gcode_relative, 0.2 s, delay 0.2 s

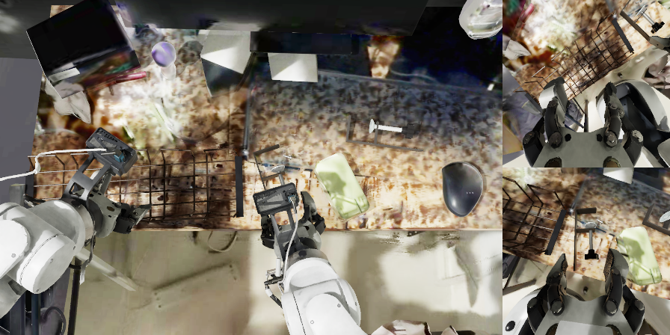R 446 -53 38, 78 23 -58, 35 -93 10, 70. L 417 207 137, 50 -28 -82, -48 -88 0, 66. Camera 187 -12 1055, 30 2 -95, 7 -100 0

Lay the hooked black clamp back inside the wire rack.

T1 G91 G1 X12.3 Y-17.7 Z8.1 A0.5 B2.2 C-2.1 S82.2
T2 G91 G1 X4.9 Y-16.1 Z-4.9 A0.5 B0.9 C-2.9 S75.7
